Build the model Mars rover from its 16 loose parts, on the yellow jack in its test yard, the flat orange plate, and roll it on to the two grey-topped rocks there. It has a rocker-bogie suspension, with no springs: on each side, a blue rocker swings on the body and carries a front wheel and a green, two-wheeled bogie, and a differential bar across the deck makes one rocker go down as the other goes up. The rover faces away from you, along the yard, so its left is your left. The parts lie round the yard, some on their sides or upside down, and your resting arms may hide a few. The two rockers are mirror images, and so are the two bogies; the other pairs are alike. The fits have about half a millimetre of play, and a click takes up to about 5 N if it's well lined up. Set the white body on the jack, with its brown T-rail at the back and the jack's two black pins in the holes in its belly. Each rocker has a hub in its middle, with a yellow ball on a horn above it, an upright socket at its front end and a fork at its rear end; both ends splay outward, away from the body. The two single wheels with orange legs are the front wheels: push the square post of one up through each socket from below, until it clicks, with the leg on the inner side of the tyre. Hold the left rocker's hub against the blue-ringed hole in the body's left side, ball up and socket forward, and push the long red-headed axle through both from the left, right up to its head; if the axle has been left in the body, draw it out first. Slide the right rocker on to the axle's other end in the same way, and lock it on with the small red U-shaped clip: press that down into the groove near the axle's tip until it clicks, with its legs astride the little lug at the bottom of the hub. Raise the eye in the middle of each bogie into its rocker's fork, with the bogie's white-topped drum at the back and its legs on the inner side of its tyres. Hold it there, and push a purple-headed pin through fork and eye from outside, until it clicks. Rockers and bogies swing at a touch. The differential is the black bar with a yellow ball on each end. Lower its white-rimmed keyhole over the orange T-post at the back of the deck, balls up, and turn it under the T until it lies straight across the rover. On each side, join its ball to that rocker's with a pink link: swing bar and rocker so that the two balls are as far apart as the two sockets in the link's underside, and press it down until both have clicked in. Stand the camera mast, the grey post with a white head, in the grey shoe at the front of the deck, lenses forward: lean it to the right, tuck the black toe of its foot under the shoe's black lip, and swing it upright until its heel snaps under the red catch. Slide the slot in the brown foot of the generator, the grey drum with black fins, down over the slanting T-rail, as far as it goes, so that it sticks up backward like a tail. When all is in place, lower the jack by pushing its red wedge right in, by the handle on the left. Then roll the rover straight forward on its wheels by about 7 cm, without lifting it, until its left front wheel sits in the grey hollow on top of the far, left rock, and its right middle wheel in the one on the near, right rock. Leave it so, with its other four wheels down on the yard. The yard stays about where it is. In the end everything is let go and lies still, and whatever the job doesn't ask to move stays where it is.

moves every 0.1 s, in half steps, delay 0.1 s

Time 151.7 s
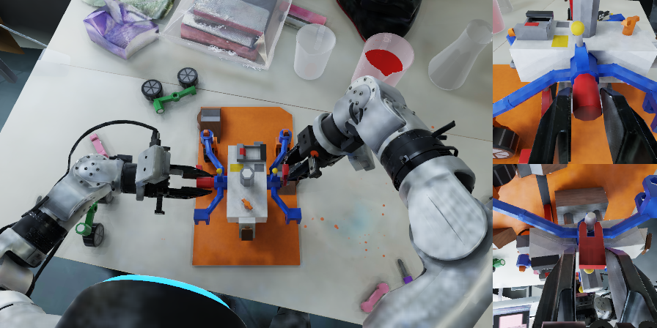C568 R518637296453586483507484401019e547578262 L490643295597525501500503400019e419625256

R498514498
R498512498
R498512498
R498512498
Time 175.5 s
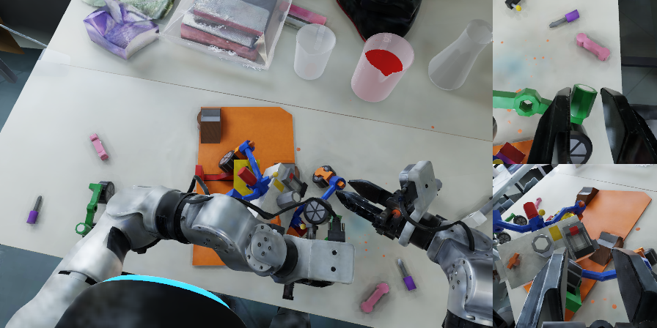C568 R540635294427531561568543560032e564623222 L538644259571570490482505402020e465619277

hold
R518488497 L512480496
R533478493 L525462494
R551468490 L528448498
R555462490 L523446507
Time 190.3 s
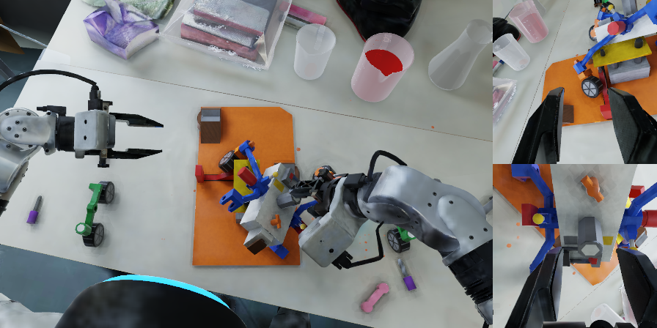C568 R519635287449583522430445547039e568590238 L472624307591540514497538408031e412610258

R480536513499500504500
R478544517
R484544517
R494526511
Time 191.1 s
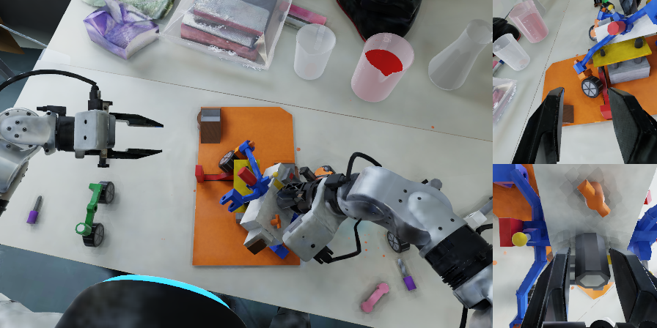C568 R515642289447582521432444547025e567594243 L472624307591540514497538408031e412610258

R500502502502500500487
R500502502502500500487
R500500500500500500487
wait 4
R500496502501500494490
R503490504502498488490
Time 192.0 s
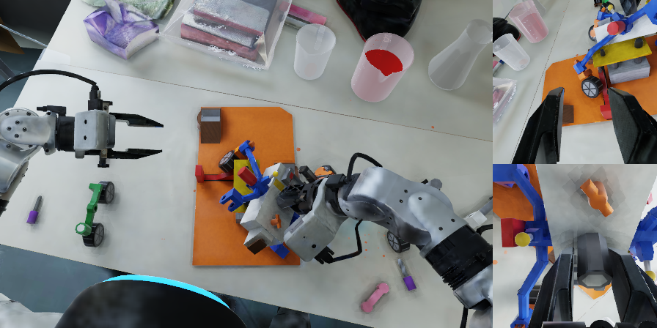C568 R515642289447582521431444547022e567594243 L472624307591540514497538408031e412610258

R501486506504496485490
R499484506504496489490
R500484510506496487490
R502484514508496485490
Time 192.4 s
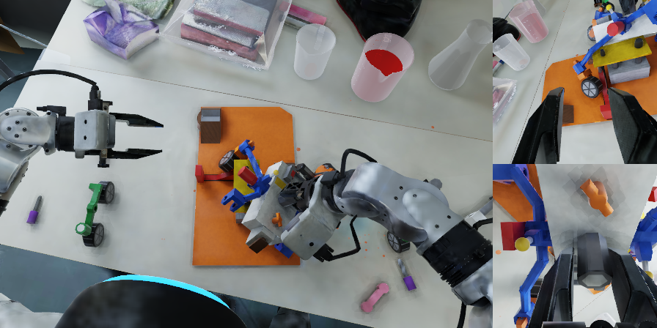C568 R516642290454586521427450546022e566593244 L472624307591540514497538408031e412610258

R502484516510496484490
R503488518510496484490
R503490520510496484490
R505492521510496484490
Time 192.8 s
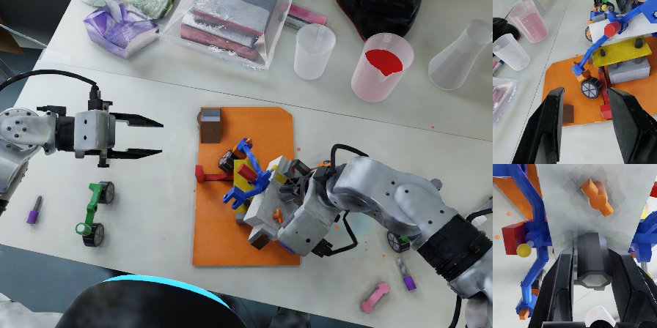C568 R516641292461589523421455542022e565592246 L472624307591540514497538408031e412610258

R507492519508498489490
R505492519507498491490
R505492521507496491490
R506492523508494489490
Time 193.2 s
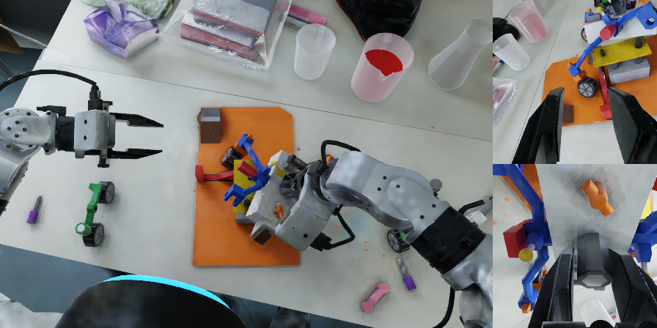C568 R516641294467591525417459539022e564592248 L472624307591540514497538408031e412610258

R506492523509494491490
R505492517507496493490
R503492518507496495490
R503490520509492495490
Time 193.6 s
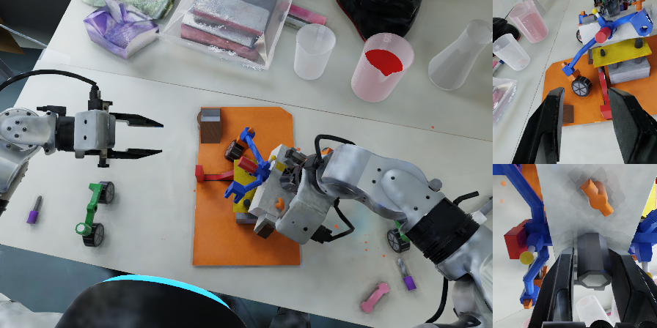C568 R517641296470592526414462535022e563592250 L472624307591540514497538408031e412610258

R501490522509490495490
R502488524509488495490
R500490524510486497490
R498488525510484497490
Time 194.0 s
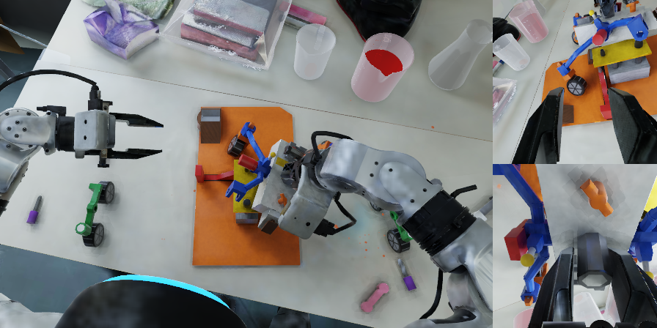C568 R517641299472592527411464529022e562592252 L472624307591540514497538408031e412610258

R500488524508484499490
R499488520508488499490
R499488520508488499490
R497486521508484499490
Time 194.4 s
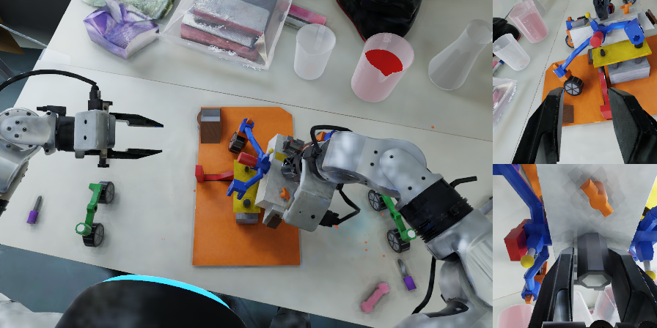C568 R517641301471592527408465520022e560593254 L472624307591540514497538408031e412610258

R497486521506484499490
R500486516506490501490
R500488510504496501490
R497488509
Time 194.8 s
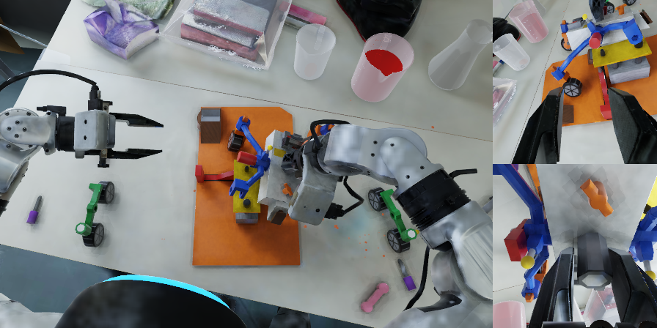C568 R518641303470592526407466513022e559593256 L472624307591540514497538408031e412610258

R497486509
R497486507
R497486507
R497488505
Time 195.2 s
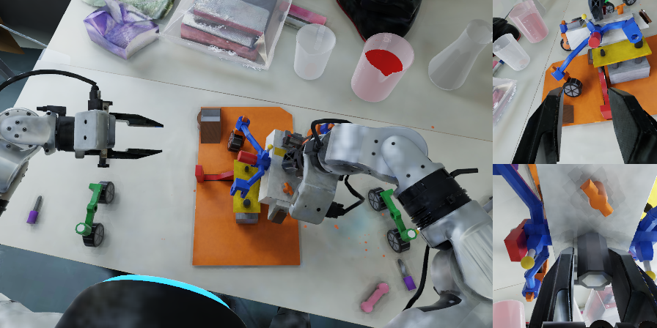C568 R518641303470592526407466513022e559593256 L472624307591540514497538408031e412610258

R497490505
R496494503
R498496502
hold
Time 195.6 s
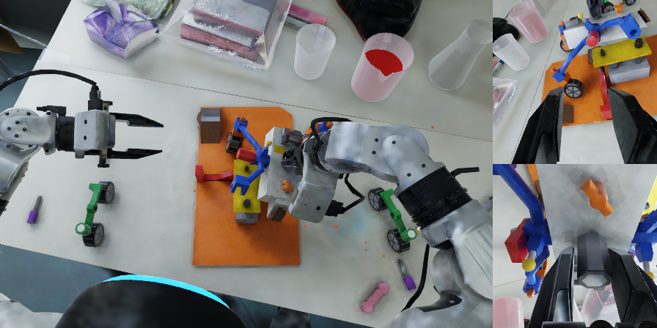C568 R517640304470591527407465512022e559592256 L472624307591540514497538408031e412610258

hold
hold
R497498505500494500490
R493496509500488500490
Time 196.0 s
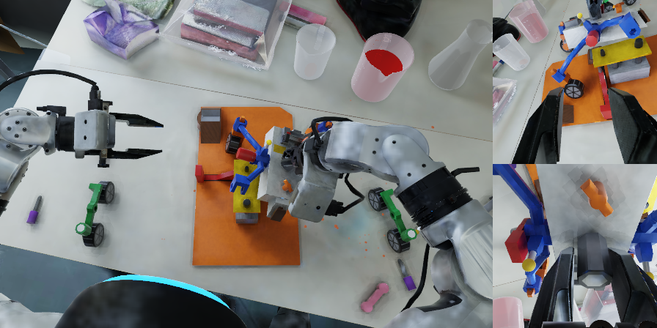C568 R517640304469591527407465512022e558592257 L472624307591540514497538408031e412610258

R490496512500484498490
R493500509499484496490
R497500507499488494490
R497500505499492492490
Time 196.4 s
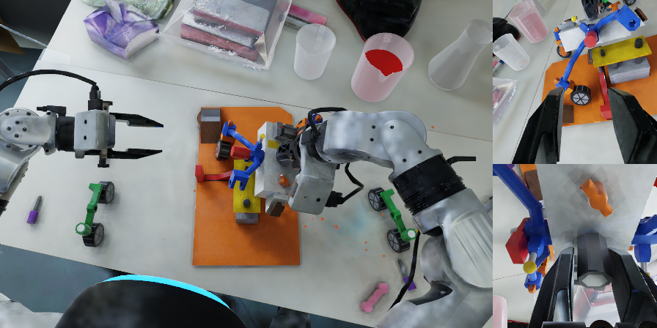C568 R515638306466591525407464504022e556592259 L472624307591540514497538408031e412610258

R493498505501494492490
R490498503499494490490
R494500503499496492490
R494500499499498492490
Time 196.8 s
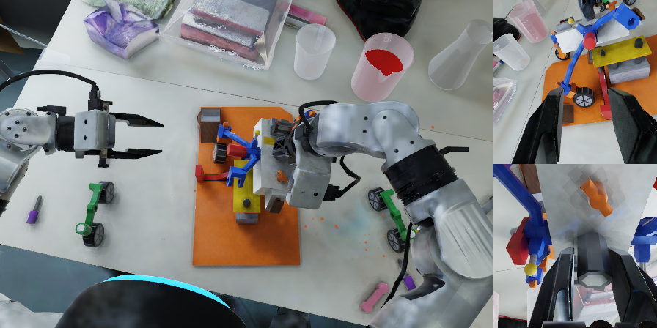C568 R513637307469592524405468500022e554591261 L472624307591540514497538408031e412610258

R493498497499500490490
R490496498498500486490
R486496498498498486490
R490498498498500488490
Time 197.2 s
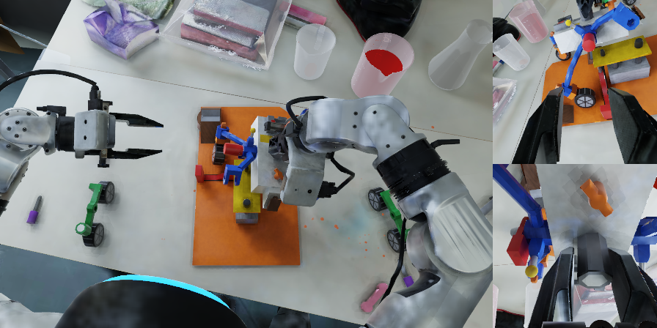C568 R512635307473593524404473499022e552589263 L472624307591540514497538408031e412610258

R489500496498500488490
R489500496498500488490
R487502496498500486490
R487500496498500486490
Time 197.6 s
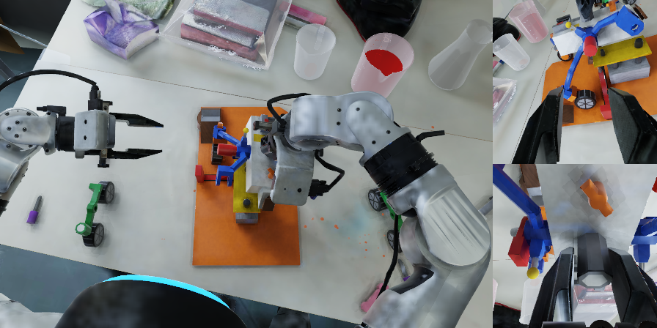C568 R509634307479595524402478499022e549588264 L472624307591540514497538408031e412610258

R489500496498500488490
R491502495498500488490
R491504495498502486490
R489502494498502486490
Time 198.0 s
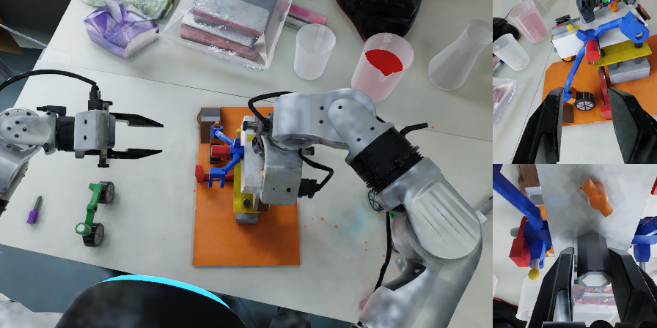C568 R507634307484596524401484498022e547587266 L472624307591540514497538408031e412610258

R489502494498502486490
R493502495498500488490
R493504493498500488490
R493504493498500488490
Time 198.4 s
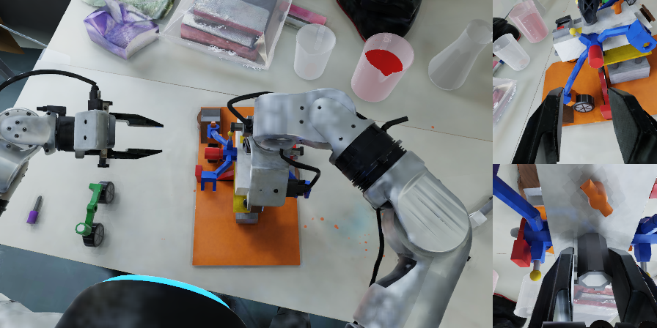C568 R504633306489597523401489499022e544586267 L472624307591540514497538408031e412610258

R491504491498500488490
R491504491500500488490
R497504494500502490490
R502504498499502492490e490484500
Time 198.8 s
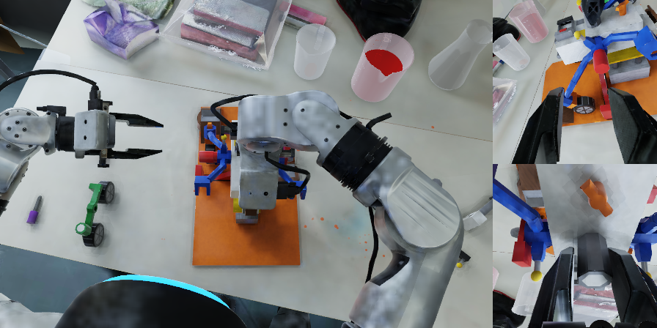C568 R502633305493597523400494498022e542585268 L472624307591540514497538408031e412610258

R504504499499502494490e494484499
R506508499
R508510499
R508508501
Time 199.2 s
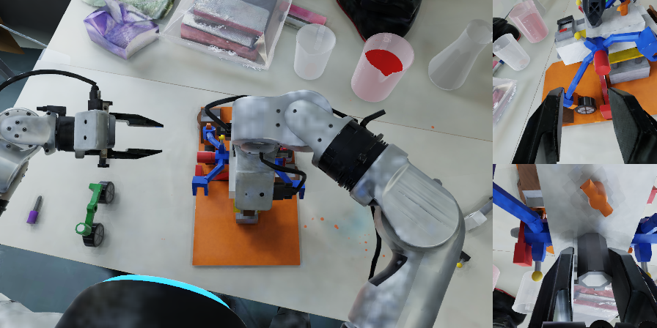C568 R501632304495597523400495499022e541583268 L472624307591540514497538408031e412610258

R508506501
R506504501
R504502501
hold
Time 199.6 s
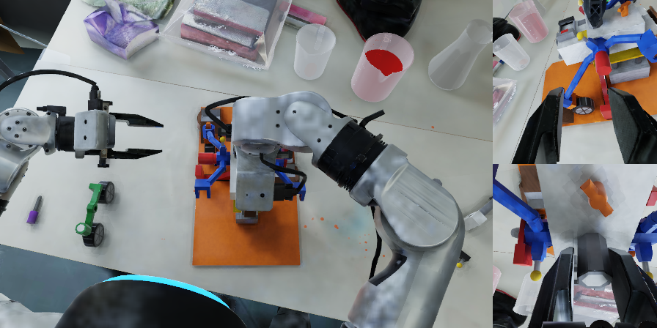C568 R502633304496597523400496499022e541583268 L472624307591540514497538408031e412610258

hold
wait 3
R499502494
R496502488500500498490
R494502485499500496490
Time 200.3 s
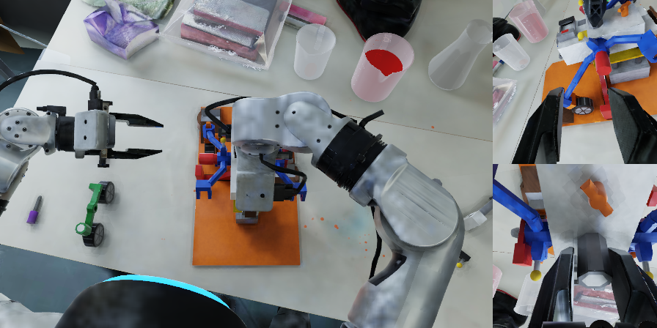C568 R502633304496597523400496499022e541583268 L472624307591540514497538408031e412610258

R496502484
R496500488
R494500487500500498490e497480494
R498498486e499478494
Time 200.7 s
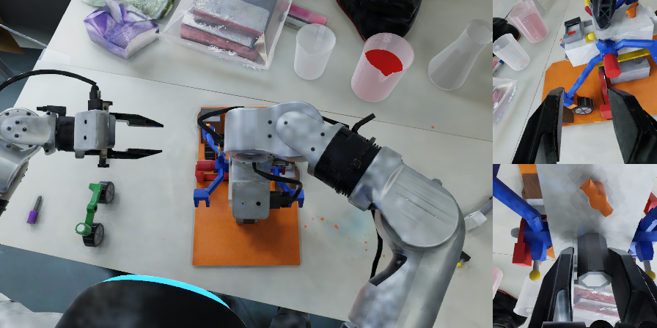C568 R501634302499597523400499499022e541582268 L472624307591540514497538408031e412610258

R497502482
R499506480
R497502482
R497502482
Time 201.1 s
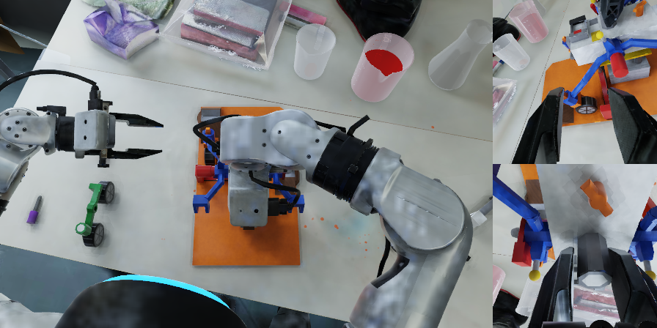C568 R501634299500597523400501499022e541580267 L472624307591540514497538408031e412610258

R497502482
R498502484e501484494
R500500490e499484494
R501500496
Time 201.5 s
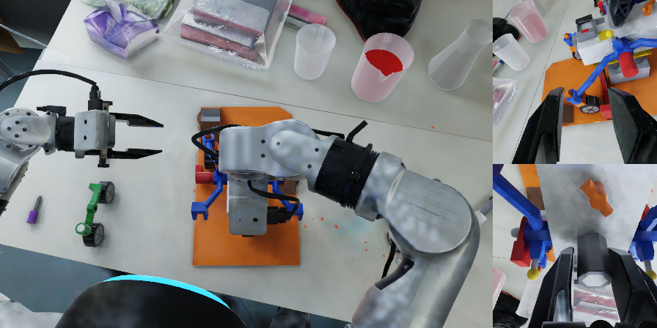C568 R500635297500597524400501498022e542579266 L472624307591540514497538408031e412610258

hold
hold
hold
hold
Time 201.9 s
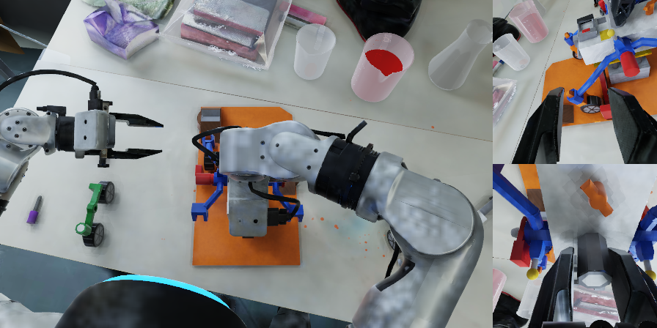C568 R501635296500597523400500499022e542578266 L472624307591540514497538408031e412610258

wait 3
R498506500
R498512500
R498514500
R498518498
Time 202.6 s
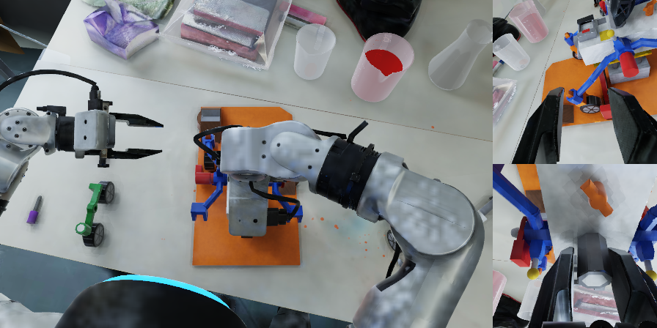C568 R500635296499597522400499500022e542578266 L472624307591540514497538408031e412610258

R498518498
R498516498500500498490
R498516498
R500518498
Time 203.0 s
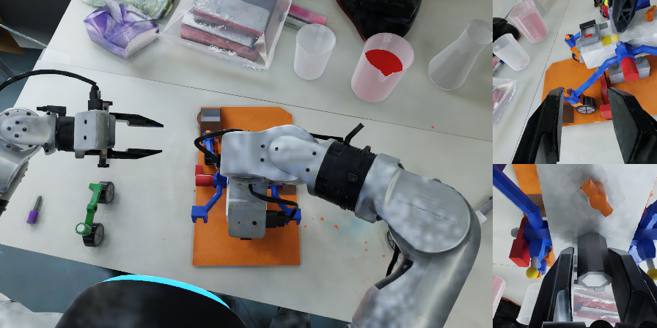C568 R500637296499597522400499501022e542579266 L472624307591540514497538408031e412610258

R500518498
R500516498
R500516498
R500512498
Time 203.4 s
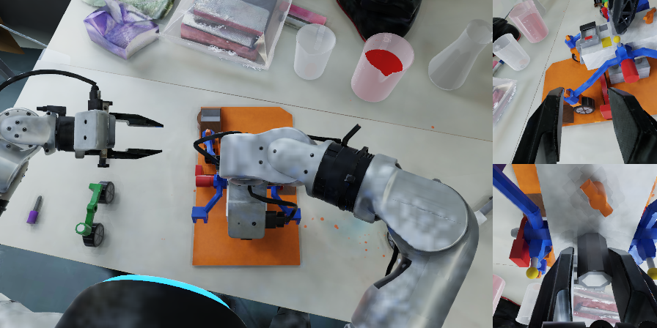C568 R500638296500597523400500500022e542579266 L472624307591540514497538408031e412610258

R500512498
R500512498
R500508498
R500500500
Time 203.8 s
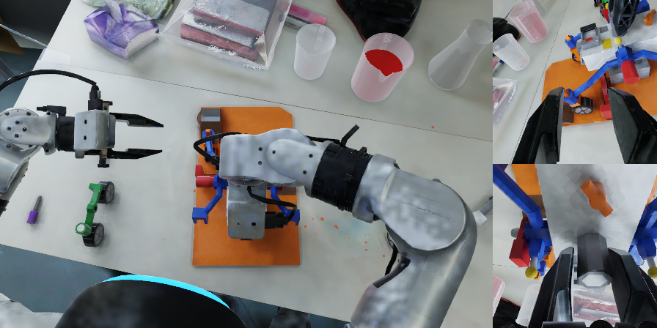C568 R500639296500597523400500500022e542580267 L472624307591540514497538408031e412610258

hold
hold
hold
hold
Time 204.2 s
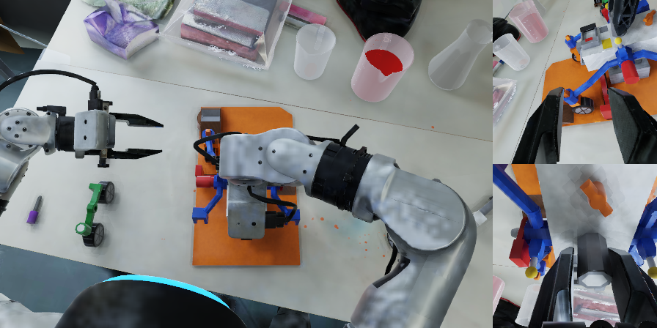C568 R500639296500597523400500500022e542580267 L472624307591540514497538408031e412610258

R500500500502500500516
R500500500502500500516
R500502500500500500512
hold
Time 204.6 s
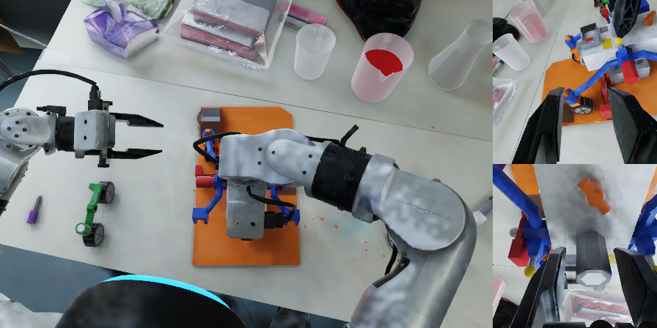C568 R500639296500597523400500501036e542580267 L472624307591540514497538408031e412610258

hold
hold
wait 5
R499488496 L477514493495488497505
R501476494 L452528487489478492505
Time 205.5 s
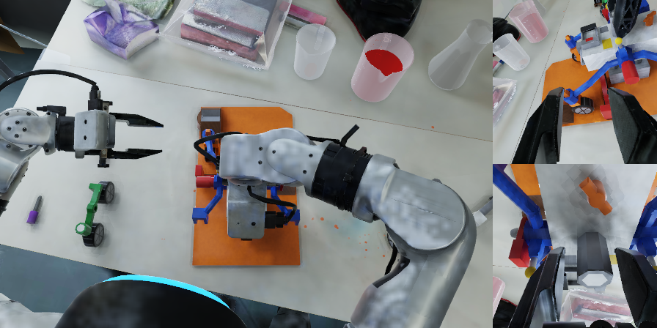C568 R500639296500597523400500501036e542580266 L472625307590540515498538407032e412609256

R501464492 L420536480486462486500
R499460490 L406534482487452482500
R500460484498502502500 L391536478487442482500
R503458479495502505500 L388532481489436481500
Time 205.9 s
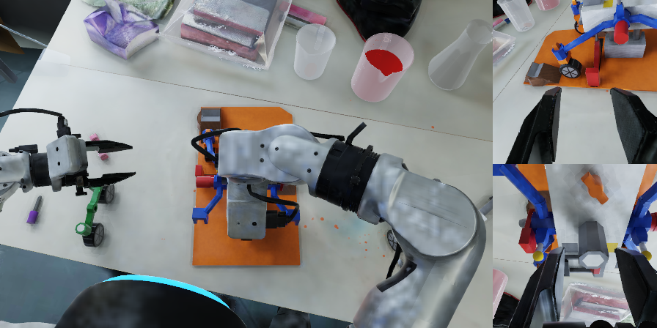C568 R500634295500597523400500500036e543577265 L457636302587539531523524406035e407608244

R519466467481502511500 L381532477490430485500
R532476457468502517500 L381534475492428489500
R550488458463504520500 L382540467491426491500
R559496461463504520500e540506472 L383546461489424492500
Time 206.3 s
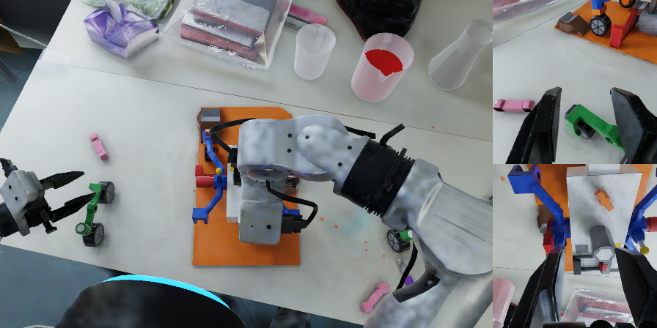C568 R505629290495599512400494503036e547576261 L436645297570539561561511422035e405605229

R574506469467504521500e542512469 L383554451485424494500
R585514473471504521500 L386558444483424496500
R604524476479506519500 L399558445484432498500
R618528478484506515500 L409558449484438498500
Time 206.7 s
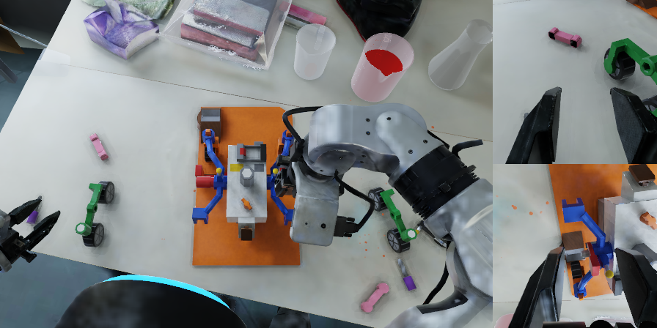C568 R519630285484598494402484509036e555579256 L416653291538542582590504456035e407606218

R632532478494512503500 L429550458484454498500
R639534481503514491500 L445548460484464498500
R640536479507524481500 L467532471488480500500
R636536479511530476500 L484522476492488499500
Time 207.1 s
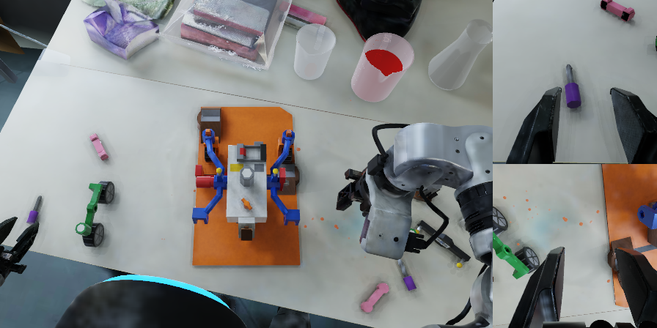C568 R542636281482598492403484519036e562584249 L404660287517546587598501481035e408608213

R624534479510534474500 L495514483494496499500
R608532482509534476500 L498512484494498499500
R581526488505528481500 L498512484494498499500
R563524490504524485500 L498512484494498499500
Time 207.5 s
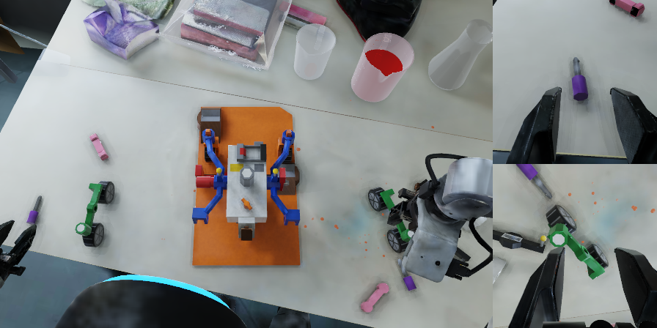C568 R562643277494600498407496537036e566587241 L403661286514547587599501483035e409608213

R534514495503514493500 L498508488
R518506497502508498500 L499506492
R506500499 L499504494
R504500497
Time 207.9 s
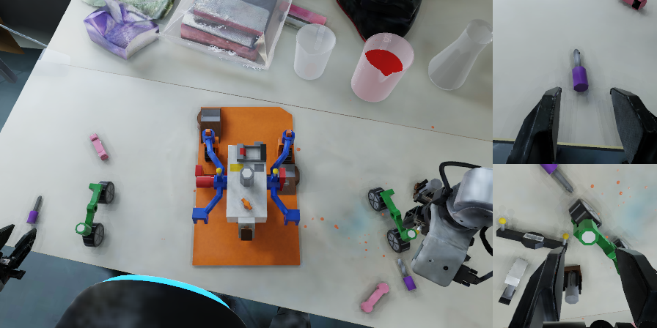C568 R568645277499600500410499543036e567588239 L403662285514549586599500484035e409608213

hold
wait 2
R500524500 L502516514498490500500
R498548500 L504530530498478500500
R500558502 L508536537498482500500
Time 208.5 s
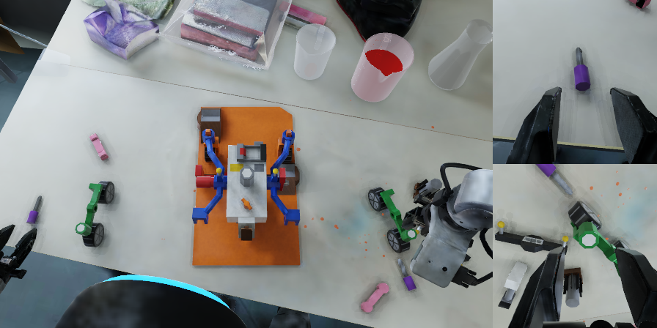C568 R568648276497600499410498545036e567589239 L402663286510549587599500488035e409609213

R499552508 L507532535496492501500
R499530508 L503520520
R501514506 L501512506
R501502504502500500470 L500504502498502502464
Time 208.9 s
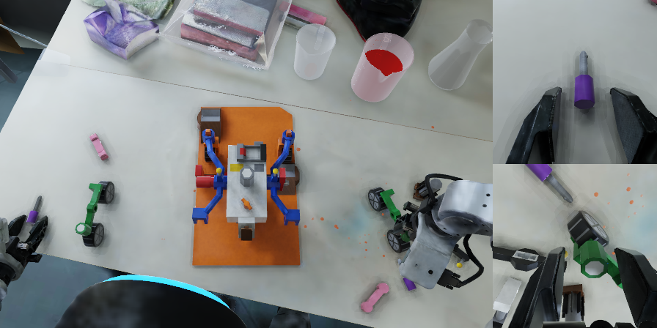C568 R568656276498600499410498545036e568592240 L403667292505550587600499495035e409614216

R502502502500500500470 L500502502500502502464
R502500500500500500482 L504502501498502502478
R504502499500498498490 L504502501498502502487
R502502500500498498490 L504502501498502500487
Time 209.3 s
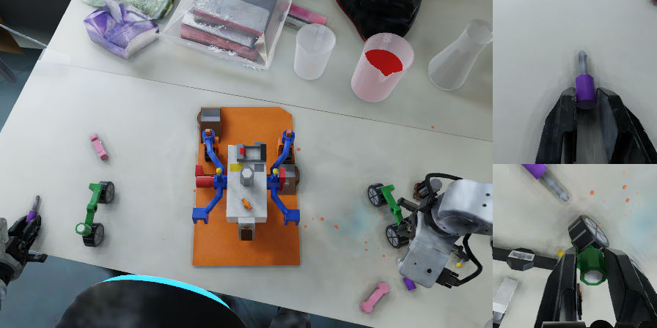C568 R567656277497600500411497545018e568592240 L403667292504549587600500495014e409614216

R502500498500500498490 L502502500500502500487
R502500498
hold
hold
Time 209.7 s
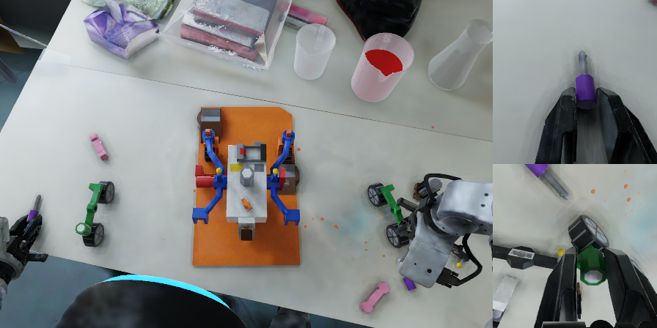C568 R567656277498600500410498544018e568592240 L403667292505550587600500494014e409614216

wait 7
R495478505502500502490
R487456510507500503490
R450436534519500515490
R411430556528498526490
